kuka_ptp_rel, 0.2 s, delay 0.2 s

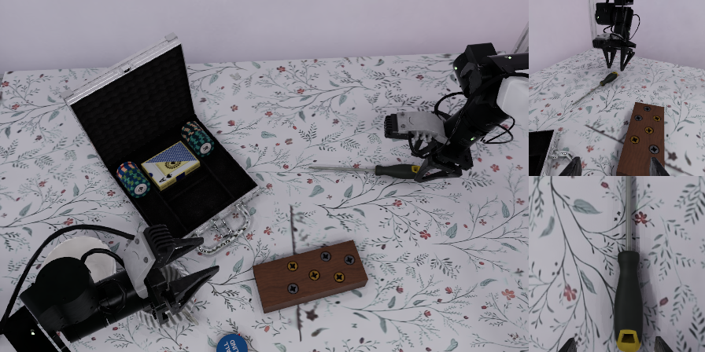R joints 4 140 121 -72 -26 -78, 462 -293 53, -5 43 -90, 99 -11 -10, 56. L joints -45 85 27 48 17 2, 256 74 174, 46 -87 -16, -88 -47 1, 45. Camera 17 -18 811, 50 1 -87, -3 -100 -2

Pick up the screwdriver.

R: PTP_REL {A1 0.13, A2 0.86, A3 -1.74, A4 2.67, A5 -0.23, A6 0.44}
R: GRIP(55.3)
L: GRIP(45.4)
